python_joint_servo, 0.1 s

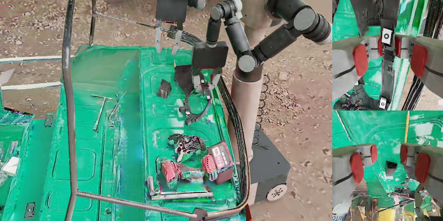R joints -61 104 -140 127 17 -125 2, 411 -120 96, 29 39 -87, -88 46 -8, 55. L joints -128 -109 141 -106 -29 135 26, 350 179 53, 4 -9 -100, -98 21 -6, 8. Camera 1106 1626 1344, -28 -70 -65, -93 37 0
right.servo_j([-1.061, 1.810, -2.443, 2.217, 0.298, -2.179, 0.041])
right.gripper.move(0.055)
left.servo_j([-2.241, -1.907, 2.463, -1.849, -0.503, 2.359, 0.457])
left.gripper.move(0.008)

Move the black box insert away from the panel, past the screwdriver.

right.servo_j([-1.059, 1.810, -2.435, 2.213, 0.282, -2.173, 0.056])
right.gripper.move(0.066)
left.servo_j([-2.351, -1.883, 2.421, -1.841, -0.617, 2.360, 0.408])
